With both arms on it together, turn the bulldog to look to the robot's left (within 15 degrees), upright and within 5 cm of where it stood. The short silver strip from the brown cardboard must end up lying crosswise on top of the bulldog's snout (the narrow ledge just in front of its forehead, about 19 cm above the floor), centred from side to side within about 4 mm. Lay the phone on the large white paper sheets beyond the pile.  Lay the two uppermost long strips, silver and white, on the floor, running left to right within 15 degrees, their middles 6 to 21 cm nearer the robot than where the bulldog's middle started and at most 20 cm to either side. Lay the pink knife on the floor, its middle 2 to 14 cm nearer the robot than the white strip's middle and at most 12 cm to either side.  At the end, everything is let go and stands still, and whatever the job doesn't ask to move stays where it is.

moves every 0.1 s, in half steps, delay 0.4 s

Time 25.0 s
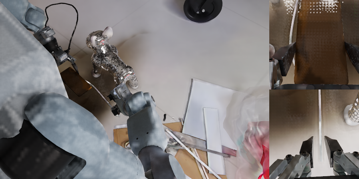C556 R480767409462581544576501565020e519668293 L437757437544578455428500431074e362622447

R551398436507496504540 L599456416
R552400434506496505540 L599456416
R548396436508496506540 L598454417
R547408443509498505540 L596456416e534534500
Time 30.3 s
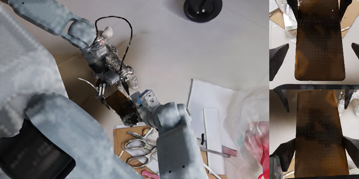C556 R495737387455575549574501567074e532650264 L488732394542577453426499432096e378632450

R586528519500536500490 L498522462490452528500
R610536521498544499490 L501530446488450529500
R620538525497550500490 L502530447487448531500
R620538528499552502490 L501530449487448531500e539542488
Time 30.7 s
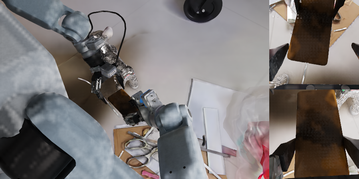C556 R501737389459574554580500560074e531651263 L485729397542581460444489418096e375631449

R620538528500550500490 L503530453490448531500e547536490
R620538528500550500490 L500534456492450532500
R623538527499552502490 L503532453488450529500
R622538526499550502490 L503538453491446529500
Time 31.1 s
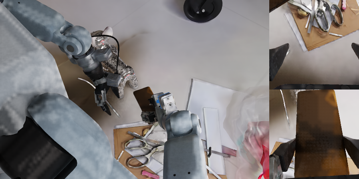C556 R524744395480574564595500530074e527655263 L485736387537587468485472405096e378641444

R619540523500548500490 L506542453494446529500e557552467
R603548521500540500490e472538555 L504550439500446528460e566556456
R588554516499532502490 L500558440507446529460
R568564510497520500490 L497562419508446528460
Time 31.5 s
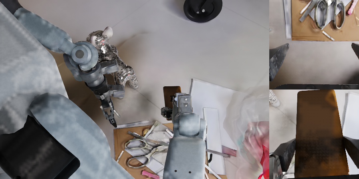C556 R548751401503574567600500495074e522662269 L485744379527593475528468410096e387652438

R555568506498510499490 L496568421513444529460
R538572501 L499562426512450526460
R528572497 L497558435511454525472
R519558495 L496544458509466518488
